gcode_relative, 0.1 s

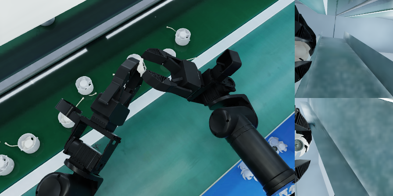R 496 10 244, 8 84 54, 99 -1 -12, 54. L 500 30 231, 78 -57 27, -12 29 95, 37. Camera 148 37 768, 45 -4 -89, -9 -100 0

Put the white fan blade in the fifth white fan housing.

T1 G91 G1 X-0.7 Y-12.7 Z-0.2 A-0.2 B0.0 C-0.2 S61.5
T2 G91 G1 X5.2 Y10.0 Z-5.2 A0.5 B-0.1 C0.0 S30.5
